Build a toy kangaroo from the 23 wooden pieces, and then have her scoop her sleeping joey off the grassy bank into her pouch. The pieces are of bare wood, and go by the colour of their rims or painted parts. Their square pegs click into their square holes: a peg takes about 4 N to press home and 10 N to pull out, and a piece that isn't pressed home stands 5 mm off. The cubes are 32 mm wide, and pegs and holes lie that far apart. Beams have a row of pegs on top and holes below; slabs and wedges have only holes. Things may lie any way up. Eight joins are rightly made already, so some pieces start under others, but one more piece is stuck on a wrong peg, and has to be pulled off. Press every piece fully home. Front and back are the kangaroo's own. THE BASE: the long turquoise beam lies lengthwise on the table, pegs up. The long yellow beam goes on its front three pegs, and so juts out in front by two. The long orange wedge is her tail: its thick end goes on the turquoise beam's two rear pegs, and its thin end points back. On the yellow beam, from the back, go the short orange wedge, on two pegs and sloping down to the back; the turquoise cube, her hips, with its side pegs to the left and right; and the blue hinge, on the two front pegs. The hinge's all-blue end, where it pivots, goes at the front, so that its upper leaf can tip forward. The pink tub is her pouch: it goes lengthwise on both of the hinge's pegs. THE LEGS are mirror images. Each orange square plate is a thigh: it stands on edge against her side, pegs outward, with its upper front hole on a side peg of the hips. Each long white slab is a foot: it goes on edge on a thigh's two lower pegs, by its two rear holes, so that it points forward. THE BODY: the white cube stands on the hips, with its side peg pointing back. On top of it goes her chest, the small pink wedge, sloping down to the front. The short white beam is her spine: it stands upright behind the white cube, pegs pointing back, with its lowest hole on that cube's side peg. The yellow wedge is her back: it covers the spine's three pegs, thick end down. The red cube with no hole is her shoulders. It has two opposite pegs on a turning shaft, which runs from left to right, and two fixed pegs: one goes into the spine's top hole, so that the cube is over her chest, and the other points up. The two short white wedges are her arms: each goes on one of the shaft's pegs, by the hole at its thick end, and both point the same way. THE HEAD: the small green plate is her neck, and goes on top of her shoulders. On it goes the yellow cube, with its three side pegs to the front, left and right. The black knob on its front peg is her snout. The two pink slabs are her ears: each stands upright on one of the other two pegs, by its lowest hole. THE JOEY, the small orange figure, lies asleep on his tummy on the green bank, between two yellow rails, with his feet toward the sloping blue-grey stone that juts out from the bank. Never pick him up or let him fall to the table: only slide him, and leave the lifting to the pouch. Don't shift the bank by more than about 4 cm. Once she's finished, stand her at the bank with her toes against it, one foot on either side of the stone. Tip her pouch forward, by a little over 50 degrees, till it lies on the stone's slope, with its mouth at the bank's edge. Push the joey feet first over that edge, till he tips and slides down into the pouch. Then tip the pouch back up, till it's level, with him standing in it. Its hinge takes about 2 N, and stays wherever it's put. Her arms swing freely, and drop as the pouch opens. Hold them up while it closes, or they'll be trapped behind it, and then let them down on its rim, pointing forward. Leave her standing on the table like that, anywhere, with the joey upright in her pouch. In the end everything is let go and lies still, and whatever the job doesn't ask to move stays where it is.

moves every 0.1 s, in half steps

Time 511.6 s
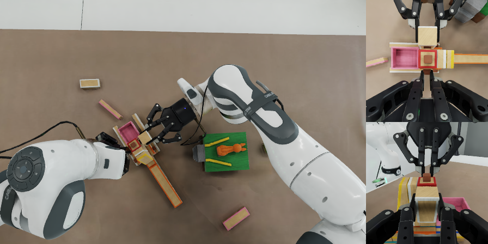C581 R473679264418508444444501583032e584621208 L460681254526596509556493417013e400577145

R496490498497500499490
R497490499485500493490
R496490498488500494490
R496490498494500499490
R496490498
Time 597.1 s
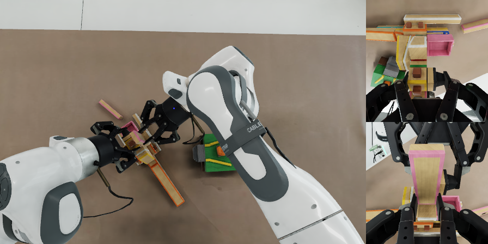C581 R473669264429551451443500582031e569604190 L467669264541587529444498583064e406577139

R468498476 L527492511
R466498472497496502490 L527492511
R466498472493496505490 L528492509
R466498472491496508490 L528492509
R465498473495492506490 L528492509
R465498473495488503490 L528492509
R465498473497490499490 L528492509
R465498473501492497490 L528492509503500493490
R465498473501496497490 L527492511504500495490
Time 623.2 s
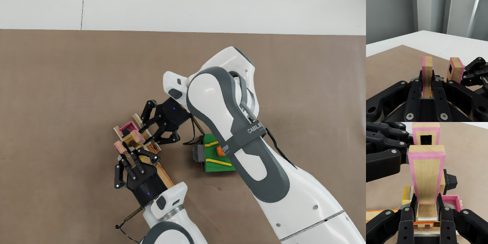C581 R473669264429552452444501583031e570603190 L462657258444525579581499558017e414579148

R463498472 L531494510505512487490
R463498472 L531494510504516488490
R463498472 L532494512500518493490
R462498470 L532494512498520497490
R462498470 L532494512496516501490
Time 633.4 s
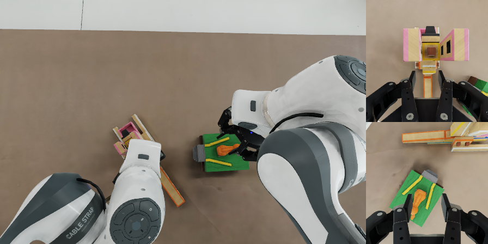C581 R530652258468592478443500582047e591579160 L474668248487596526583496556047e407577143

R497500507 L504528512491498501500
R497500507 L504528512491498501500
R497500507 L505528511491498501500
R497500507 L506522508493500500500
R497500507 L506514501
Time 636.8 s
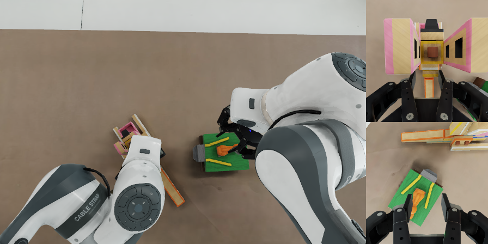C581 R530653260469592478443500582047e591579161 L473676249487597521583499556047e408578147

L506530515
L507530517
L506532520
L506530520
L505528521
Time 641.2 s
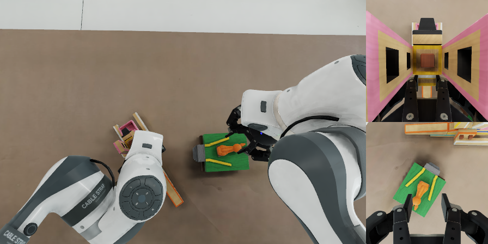C581 R537649259472594481443499582047e594578157 L473679253487596523585499553032e409578150

R579492470507502485500 L498426494500542500490
R562500474506502488500 L499432488497548499490
R540506484504502492500 L500440486496552498490
R523508494503502493500 L501446484496554498490
R514508503503502493500 L501452484498556497490
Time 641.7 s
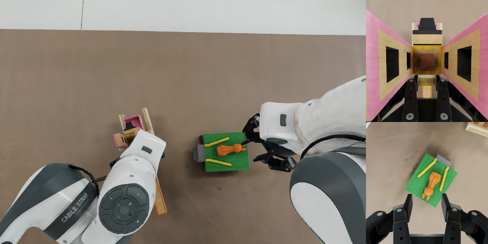C581 R545648254476595483443500582047e598576151 L473669253493596526597501526032e407577145

R512506506503502493500 L501454484498556497490
R510504508504502495500 L501456484498556494490
R508502509504502495500 L501458484498556494490
R506502505 L501462484499558496490
R504500502 L503468483499558496490
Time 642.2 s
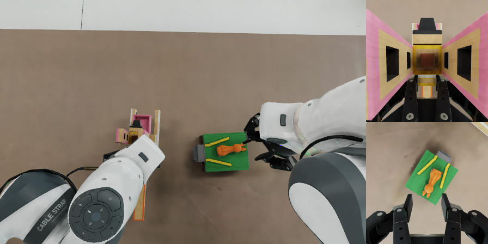C581 R546649255478596484443500582047e598576151 L472664252501597525600501491032e405577141

L504476481501558494490
L505482482500558493490
L504484481500558493490
L505484482500556493490
L505484482501556494490
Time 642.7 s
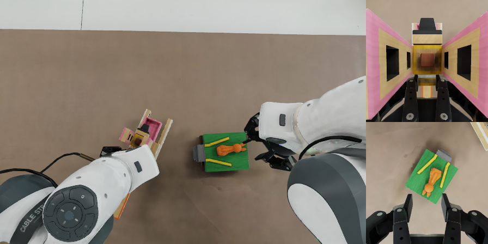C581 R546649255478596485443500582047e598576151 L471664251509597522590501457032e403577139

L507486483501556494490
L509492484500558493490
L510498486502558492490
L511504488502558492490
L512510489502556492490
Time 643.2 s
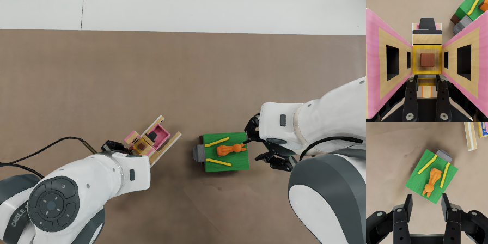C581 R546649255478596485443500582047e599576150 L470666250515597517570501428032e401577139

L512514489500556493490
L514516493499556491490
L517518496499556491490
L520522501499556491490
L521524502499556491490
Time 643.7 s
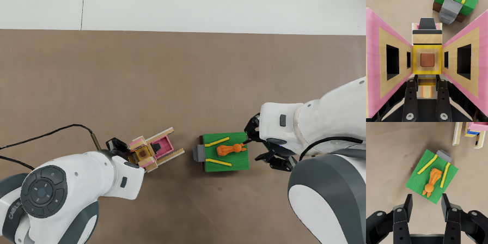C581 R546649255478596485443500582047e599576150 L468671248520598510541501409032e400577140

L524526503499556491490
L525526505499552491490
L528524505499548491490
L531520506499538491490
L535514508499528491490
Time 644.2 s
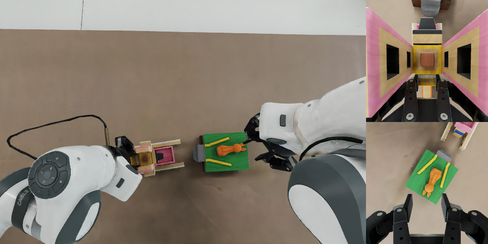C581 R546649255478596485443500582047e599576150 L468678247521598503513500401032e401577144

L536506509499518491490
L537502511499512491490
L539500514499506491490
L537498515499504488490
L537498515499504488490
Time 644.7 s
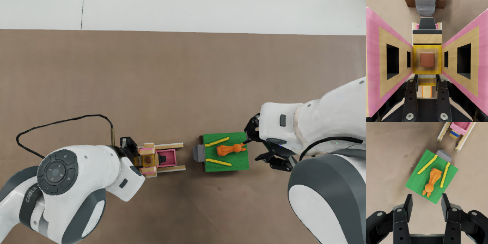C581 R546649255478596485443500582047e599576150 L470680247521598502509500400032e402577146

L535500515498504490490
L534498513499504491490
L531496513499504491490
L531496513499504491490
L531496513499504491490
L531496513499504491490
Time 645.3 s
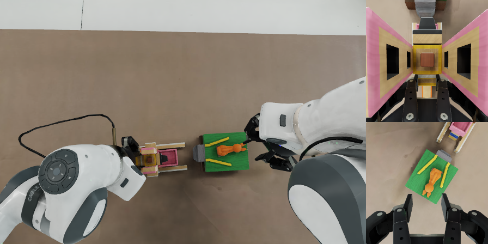C581 R546649255478596485443500582047e599576150 L471681247523597502508500400032e403577147

L526496513498502494490
L520494511
L510494508
L504494502
L499494498
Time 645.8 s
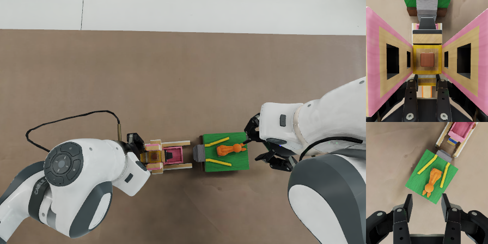C581 R546649255478596485443500582047e599576150 L475681250525597501507499400032e404578150

L497496495
L494496495
L494498495
L494498495
L497498495
L498498497499502498490
L502498499
L506500501499504498490
L509500503
L512500504
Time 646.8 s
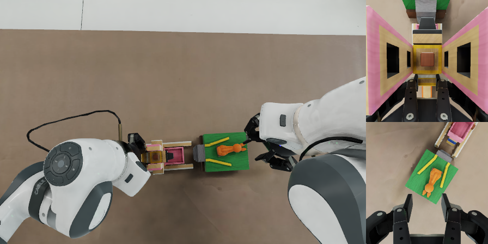C581 R546649255478596485443500582047e599576150 L476680249526596501506499400032e404578150

L515502504
L518502505
L519504506
L520506508
L520506508
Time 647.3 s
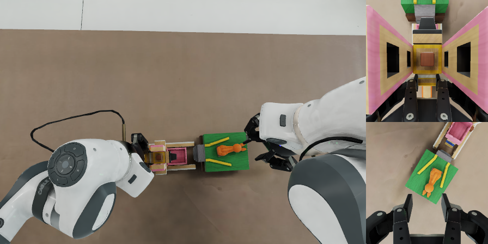C581 R546649255478596485443500582047e599576150 L478680249527596501504500400032e405578150

L522508507
L519506506
L518506505
L516506506
L518506505
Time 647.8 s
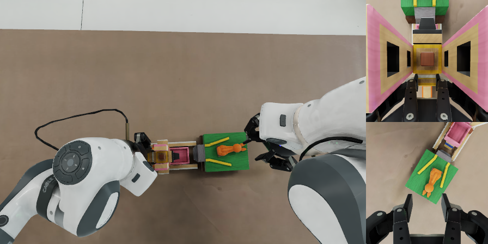C581 R546649255478596485443500582047e599576150 L480680250527596501503500400032e406578151

L519506504
L521506502
L521506502
L521506502
L521506502
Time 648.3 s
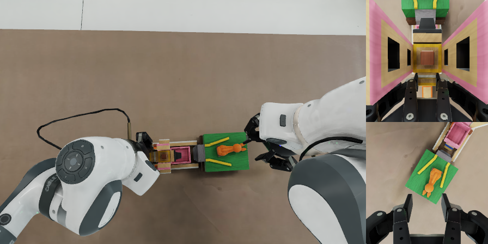C581 R546649255478596485443500582047e599576150 L481680250527596501504500400032e406578152

L523508501
L521508502
L518510502
L516512501
L513514501
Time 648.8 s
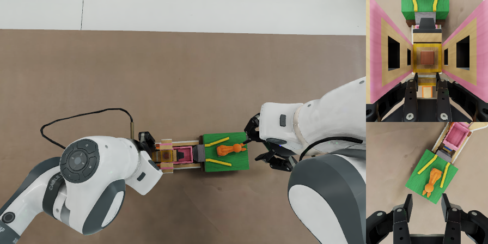C581 R546649255478596485443500582047e599576150 L483680250527596500504499400032e407578153

L513514501
L511512502
L511512502
L511510502
L511510502
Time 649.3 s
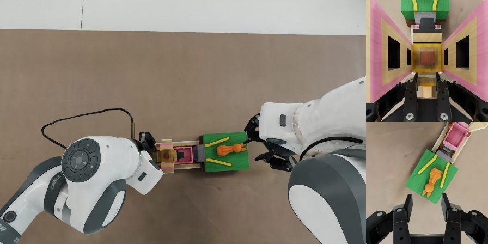C581 R546649255478596485443500582047e599576150 L483681250527596500504499400032e407579153

L511510502
L507508503
L502506503
L501506502
L501506502
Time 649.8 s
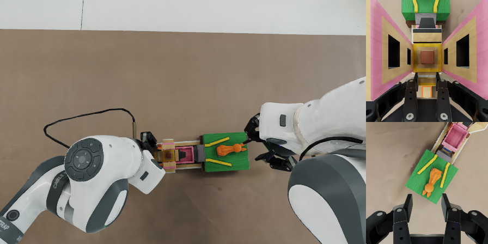C581 R546649255478596485443500582047e599576150 L484681250527596500505499400032e408579154

L501506502
L501506502
L493508505
L484508509
L484508509500500500516
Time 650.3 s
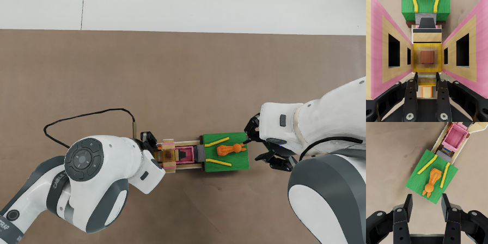C581 R546649255478596485443500582047e599576150 L484681250527596500505499400032e408579154

L484508509500500500516
L484508509500500500516
L485508506500500500510
L483510504
L487508502
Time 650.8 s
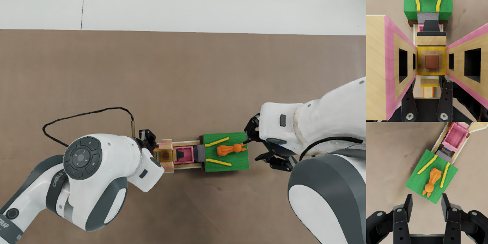C581 R546649255478596485443500582047e599576150 L483681251527596500506499400048e408579154

L490506500
L492504498
L495502496
L495502496
L495502496
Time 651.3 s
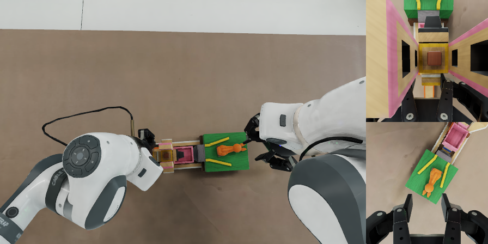C581 R546649255478596485443500582047e599576150 L483682252527596500505499400048e408579154

R490496500498502501500 L495494493
R477490499499506503500 L497484492
R452490497499516506488 L494464492
R429490496498524511488 L490444490
R408506491496534515475 L485418489
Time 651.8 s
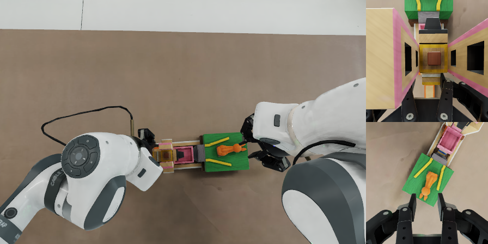C581 R541648255476596487448498585035e598576150 L483680252527596501505499400048e407579154

R400522489494540519486 L481398486
R420528487493536517487 L480408485
R428544487491536518486 L480414485
R430554487490538521487 L481424486
R438552487491536518487 L482436488
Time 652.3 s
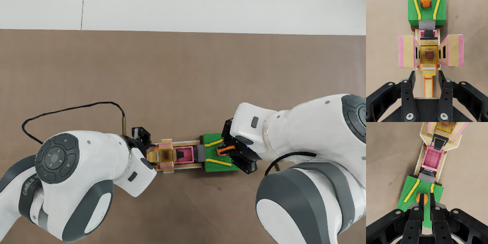C581 R527654255465593492466495594010e597576150 L481666251529596500504499400048e404578149

R444564486490534517491 L483448490
R445572484490532517493 L483458490
R448574488490532517493 L483466490498496504500
R452582490490530517500 L483472490499496506500
R455582492490526514500 L486476490499496506500
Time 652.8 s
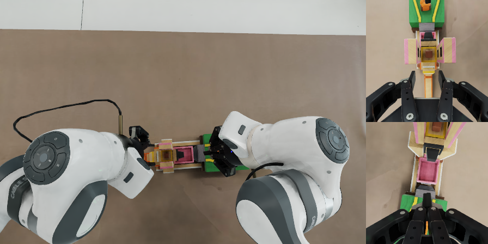C581 R519666253456590496481496598002e596576150 L481662251529596500503499400048e404577148

R461576496489524512500 L486478490499496506500
R464566498490520510499 L486480490499496506500
R467554501491516508499 L486482490499496506500
R470542502493514507499 L486482490499496506500
R472536502493512507499 L487484492499496506500
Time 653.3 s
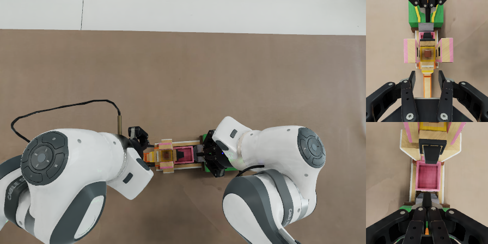C581 R515677253453588497489497599002e593577152 L480661250528596500504498400048e403577147

R475530503495510506499 L488488494
R477528502495510506499 L492494498
R478526503495508506499
R480522502495508506499 L500504500
R480522502496506505499 L503506501
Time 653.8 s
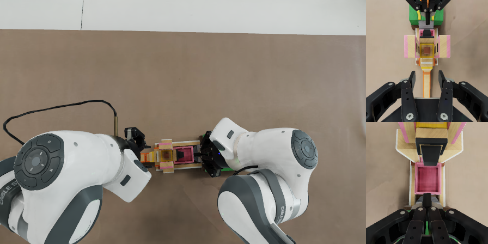C581 R514680253452588498492498600002e592577154 L479659250527596500506499400048e403577146

R478524503496506505499 L503504501
R480520502496504505499 L503504501
R482516503496504505499 L501504502
R485512503496504505499 L501504502
R486510505496504505499 L501504502
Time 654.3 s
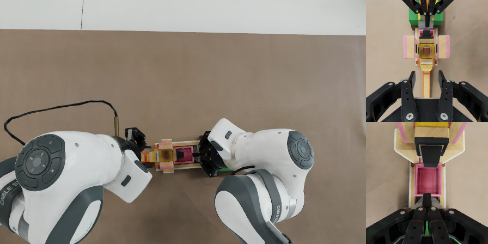C581 R513681252452588498492498600002e591578154 L479659250527596500505499400048e403577146

R485510503496504505499 L501504502
R485510503496504505499 L501504502
R488510504 L501504502
R492508506 L501504502
R493504505 L501504502
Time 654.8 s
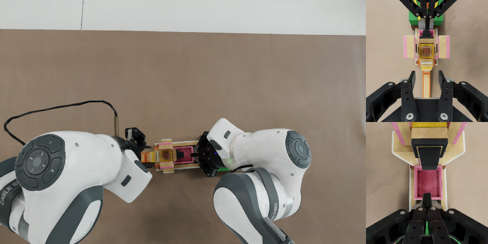C581 R511683252450587497494500600002e590578155 L479659250527596500505499400048e403577146

R496498505 L501504502
R496494505 L501504502
R498494504
hold
hold
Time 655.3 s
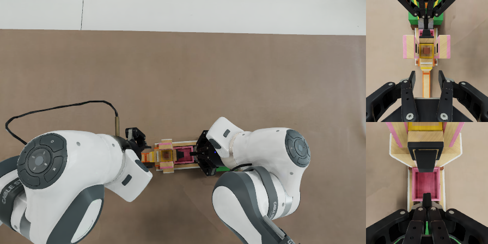C581 R511683253450586498494499600002e590578156 L479660250526596500505498400048e403577146

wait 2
R496506498
R492510498500498500499
R484522499
R478532500
R480538502
R482538503
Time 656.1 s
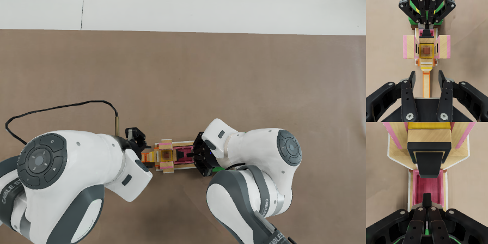C581 R508687252450586496493500600002e588579157 L479660250526596500505498400048e403577146

R496528505
R509514506
R519506506
R529504507
R536508507
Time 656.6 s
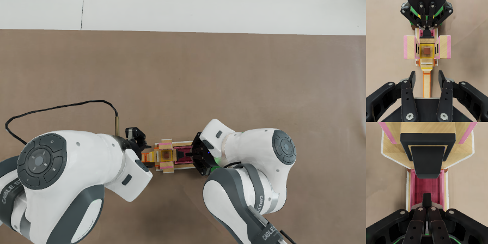C581 R508690253449586496493500600002e586580159 L479660250527596500505498400048e403577146

R542512505
R544516501
R543520499
R541524496
R538526495
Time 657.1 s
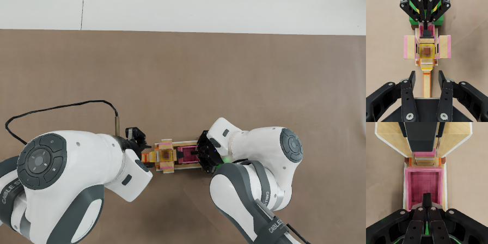C581 R512692254449586496493500600002e587580159 L479660250527596500505498400048e403577146

R535526495
R532528497
R529526497
R527524496
R522520497
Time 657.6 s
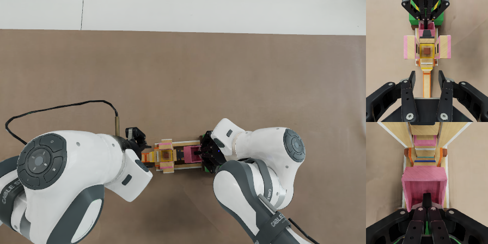C581 R515695254449586496493500600002e587580160 L479660250527596500505498400048e403577146

R520516498
R519512496
R518510497
R515506497
R514504495
R509496496
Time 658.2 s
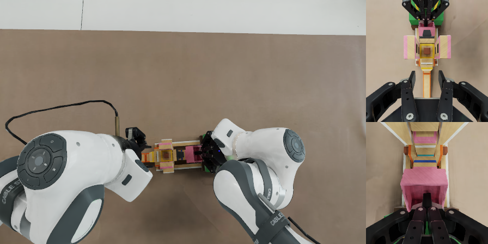C581 R515695254449586496493500600002e587580160 L479660250527596500505498400048e403577146

R504490495
R507478495
R508464497
R522440497
R535416495
R559408493499500491499
R576406491498500487499
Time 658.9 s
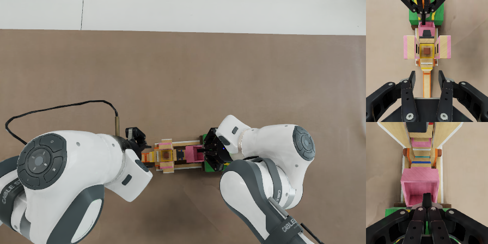C581 R518688256450586498492498600002e590579158 L479660250527596500505498400048e403577146

R595428493498502477499
R605452493499502467499
R598472493498504465499
R599482495498504462499
R604484499500504458499
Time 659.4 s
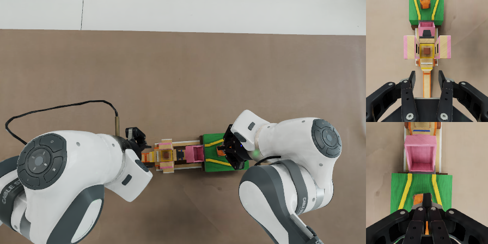C581 R534682258465594498491499600002e595577153 L479660250527596500505498400048e403577146

R599484499500504461499
R598480500501504463499
R592480499502504467499
R585478500503506469499
R575478496502506472499
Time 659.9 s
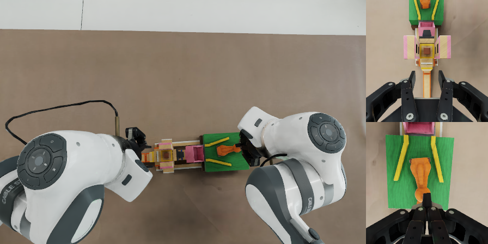C581 R548683260483599498491500600002e596577153 L479660250527596500505498400048e403577146

R563478496503506476499
R554478494502506479499
R551478493504506481499
R549478493502506482499
R546478492503504483499
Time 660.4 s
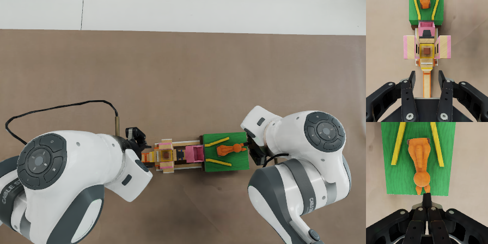C581 R554683260491600498491501600002e596577153 L479660250527596500505498400048e403577146

R544476494503504483499
R544476494503506483499
R541476493503506483499
R536478492503506486499
R529478492502506489499
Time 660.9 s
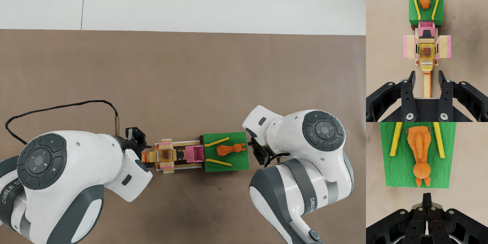C581 R557683261496600498491501600002e596577153 L479660250527596500505498400048e403577146

R527478493503506491499
R527478493503506491499
R527478493503506491499
R521480492503504493499
R512484492
